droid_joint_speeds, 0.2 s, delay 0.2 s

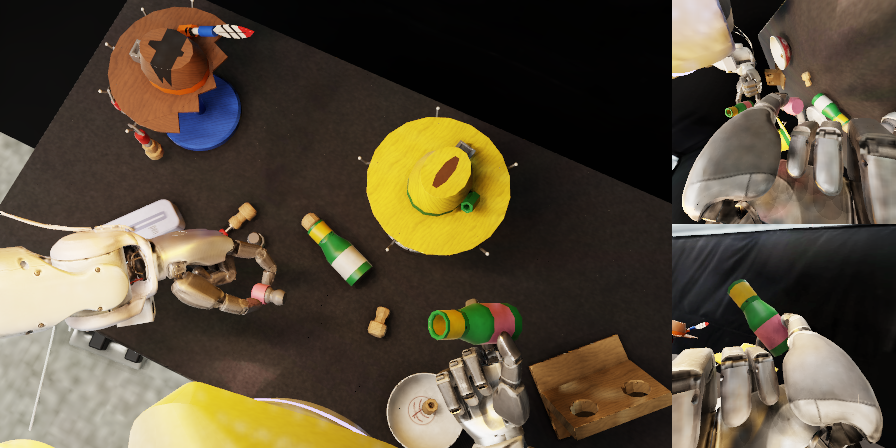R joints 64 -65 -25 116 27 25 35, 353 -104 259, 44 48 76, -35 -69 63, 44, tips -47 -67 197, -44 -123 201, -22 -78 100, -2 -81 93, 16 -87 81. L joints 117 -88 -66 125 -58 -8 0, 275 168 147, -17 -82 -54, 88 12 -46, 25, tips -43 79 190, -41 116 195, -20 79 100, 0 81 94, 18 85 83. Camera 246 37 955, 20 10 -98, 45 -90 0

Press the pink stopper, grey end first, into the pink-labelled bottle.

[-0.44, 0.21, 0.64, -0.14, -1.00, -1.15, 0.01, 1.00, 0.000, 0.000, 0.000, 0.000, 0.000, 0.000, 0.000, 0.000, 0.000, 0.000, 0.000, 0.000, 0.000, 0.000, 0.000, -0.49, 0.36, 0.78, 0.00, 0.80, -0.07, -0.16, 1.00, 0.000, 0.000, 0.000, 0.000, 0.000, 0.000, 0.000, 0.000, 0.000, 0.000, 0.000, 0.000, 0.000, 0.000, 0.000]
